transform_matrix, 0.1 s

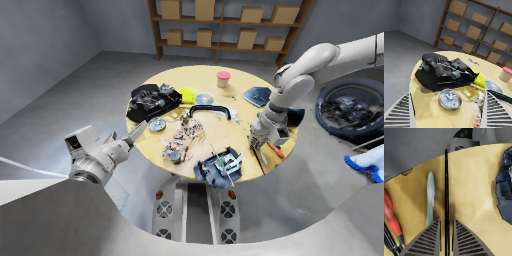R 237 -262 16, -1 0 -100, -9 100 0, 20. L 214 252 175, 93 -1 -38, 12 -94 33, 119. Base. Head 0 50. Camera -115 23 572, 64 0 -77, 0 -100 0
right matrix: -0.996 -0.089 -0.006 0.237 -0.089 0.996 0.000 -0.262 0.006 0.001 -1.000 0.016; gripper: 0.020
left matrix: 0.357 0.120 0.926 0.214 0.348 -0.938 -0.013 0.252 0.867 0.326 -0.377 0.175; gripper: 0.119
base: 0.000 0.000 0.000
head: 0.000 0.874

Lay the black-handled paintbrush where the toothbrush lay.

right matrix: -0.996 -0.090 -0.005 0.240 -0.090 0.996 -0.005 -0.263 0.005 -0.004 -1.000 0.015; gripper: 0.015
left matrix: 0.358 0.120 0.926 0.213 0.348 -0.938 -0.013 0.252 0.867 0.326 -0.377 0.175
